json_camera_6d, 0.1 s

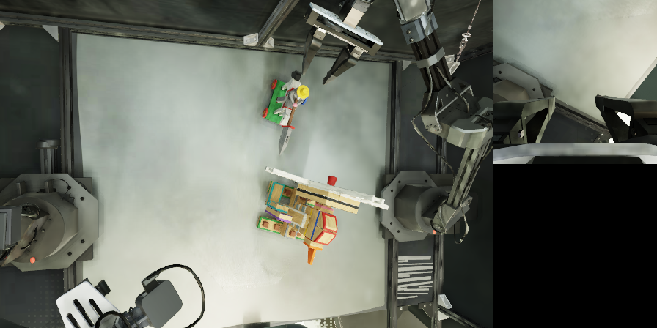R 142 -184 578, -38 66 64, -92 -31 -23, 44. L -228 237 481, -22 2 97, 51 86 10, 50. Camera 711, 24 3 -97
{"right": {"position": [0.142, -0.184, 0.578], "rotation": [-0.044, 0.684, -0.728, -0.922, -0.308, -0.234], "gripper": 0.044}, "left": {"position": [-0.228, 0.237, 0.481], "rotation": [0.832, -0.517, 0.203, 0.507, 0.856, 0.100], "gripper": 0.050}}

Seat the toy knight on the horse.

{"right": {"position": [0.158, -0.160, 0.549], "rotation": [-0.029, 0.711, -0.703, -0.903, -0.321, -0.287], "gripper": 0.031}, "left": {"position": [-0.228, 0.237, 0.481], "rotation": [0.832, -0.517, 0.201, 0.508, 0.856, 0.099], "gripper": 0.050}}
